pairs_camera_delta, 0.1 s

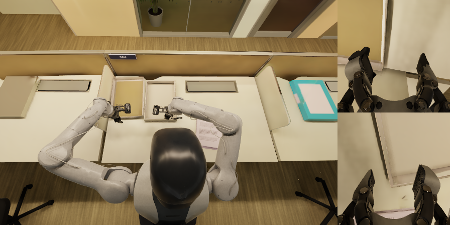R -22 11 1051, -31 21 93, 14 -95 27, 72. L -358 34 1010, 17 26 95, 20 94 -29, 80. Camera 1106, 1 -37 -93

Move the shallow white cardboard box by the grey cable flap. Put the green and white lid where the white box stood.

R: position x=-41 y=+24 z=+18 rotation rx=-0.5 ry=+1.7 rz=-7.3 grip=-15 | L: position x=-11 y=-24 z=+33 rotation rx=-1.1 ry=-3.5 rz=+3.3 grip=-14
